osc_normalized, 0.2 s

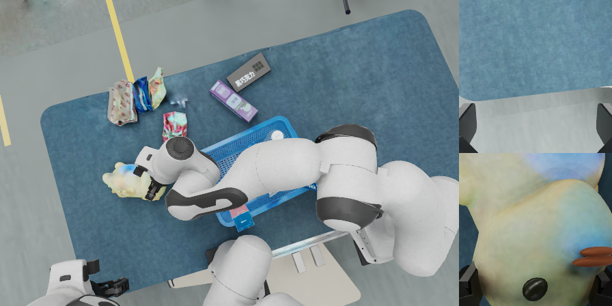R 323 430 67, -12 44 -89, 73 -57 -39, 66. L 96 563 316, 0 0 -100, -14 -99 0, 85. Camera 204 208 1158, 14 -4 -99, -29 -96 0

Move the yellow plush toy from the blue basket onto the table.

[0.000, 0.000, 0.000, 0.000, 0.000, 0.000, 0.39, 0.000, 0.000, 0.000, 0.000, 0.000, 0.000, -1.00]
